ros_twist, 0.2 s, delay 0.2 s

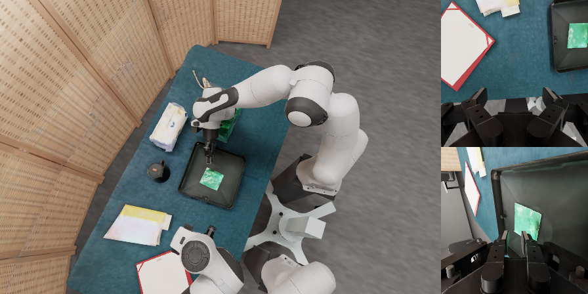R 479 -102 93, -28 77 -58, -1 -60 -80, 20. L 341 240 296, 0 0 -100, -7 -100 0, 84. Camera 313 155 1272, 12 -27 -96, -92 -39 0

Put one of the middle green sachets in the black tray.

right_twist: {linear: {x: -0.018, y: -0.041, z: 0.116}, angular: {x: -0.64, y: -0.15, z: -0.14}}
right_gripper: {position: 0.075}
left_twist: {linear: {x: 0.000, y: 0.000, z: 0.000}, angular: {x: 0.00, y: 0.00, z: 0.00}}
left_gripper: {position: 0.085}
